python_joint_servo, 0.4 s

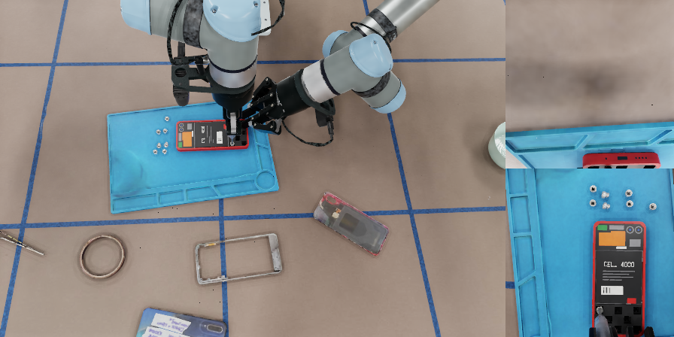R joints 28 -36 83 -95 109 -201, 434 16 98, 0 0 -100, -100 0 0, 15. L joints -27 -121 -70 -172 -116 -180, 381 48 28, 0 -73 -69, 100 0 0, 22. Camera 847 -4 805, -41 7 -91, 6 100 5
right.servo_j([0.491, -0.629, 1.440, -1.660, 1.897, -3.508])
right.gripper.move(0.015)
left.servo_j([-0.476, -2.114, -1.227, -2.995, -2.022, -3.142])
left.gripper.move(0.022)

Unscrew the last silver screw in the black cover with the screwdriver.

right.servo_j([0.493, -0.623, 1.439, -1.660, 1.896, -4.386])
right.gripper.move(0.000)
left.servo_j([-0.477, -2.111, -1.229, -2.988, -2.023, -3.142])
